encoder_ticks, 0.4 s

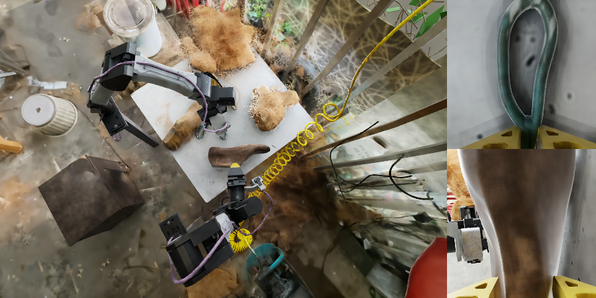R joints -2 107 24 49 -59 57, 322 -180 60, 46 84 -29, -9 -28 -96, 31. L joints -34 129 94 -47 13 56, 359 25 14, 0 -27 -96, -100 2 -1, 10. Camera 236 -235 912, 10 16 -98, 85 -53 0
2027,3260,2316,2610,1379,2699,31,1660,3511,3120,1518,2195,2688,10

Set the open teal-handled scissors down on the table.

2027,3260,2316,2610,1379,2699,0,1662,3503,3097,1556,2273,2734,0
